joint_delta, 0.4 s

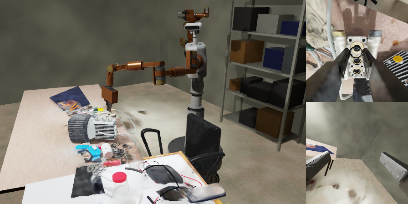R joints 130 18 5 -118 108 126 31, 190 -529 689, 100 3 3, 2 -89 46, 84. L joints -3 19 3 -75 -96 78 123, 667 710 118, 8 7 -99, -64 77 0, 20. Base. Head 56 32. Camera 235 2393 798, 7 -94 -34, -100 -8 0

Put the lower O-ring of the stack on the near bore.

L510504504507500486501496 E500500
